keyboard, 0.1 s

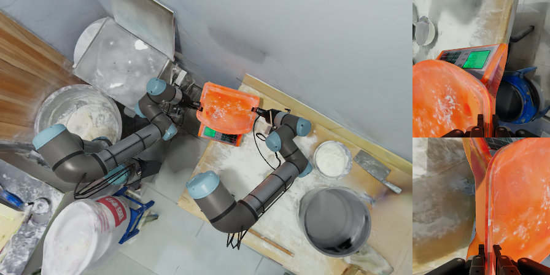R 252 1250 247, -50 77 40, -76 -61 21, 13. L -34 1248 254, 59 79 -15, -76 61 20, 13. Camera 1458, 0 100 8, 100 0 0

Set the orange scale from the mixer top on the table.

R> d5 f1 s3 x13 L> d5 f1 s2 x12
